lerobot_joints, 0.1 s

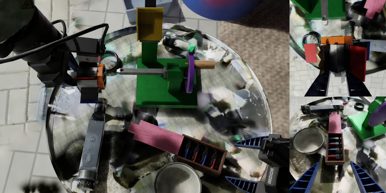R joints -1 -86 22 -126 70 -32 29, 289 -164 86, 25 71 -65, 95 -32 1, 74. L joints -98 64 -99 -71 -56 -64 -21, 471 210 123, 2 -27 -96, -100 -2 -2, 30. Camera 126 34 797, 41 1 -91, 3 -100 0
{"right_j1.pos": -1.1, "right_j2.pos": -85.9, "right_j3.pos": 22.2, "right_j4.pos": -126.1, "right_j5.pos": 69.9, "right_j6.pos": -32.0, "right_j7.pos": 29.2, "right_grip.pos": 72, "left_j1.pos": -98.0, "left_j2.pos": 63.7, "left_j3.pos": -99.1, "left_j4.pos": -71.5, "left_j5.pos": -55.8, "left_j6.pos": -64.5, "left_j7.pos": -20.6, "left_grip.pos": 29}

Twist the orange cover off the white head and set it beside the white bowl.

{"right_j1.pos": -4.4, "right_j2.pos": -86.0, "right_j3.pos": 23.7, "right_j4.pos": -127.2, "right_j5.pos": 72.3, "right_j6.pos": -32.7, "right_j7.pos": 32.3, "right_grip.pos": 73, "left_j1.pos": -96.5, "left_j2.pos": 68.0, "left_j3.pos": -98.0, "left_j4.pos": -77.2, "left_j5.pos": -54.5, "left_j6.pos": -60.6, "left_j7.pos": -20.5, "left_grip.pos": 0}
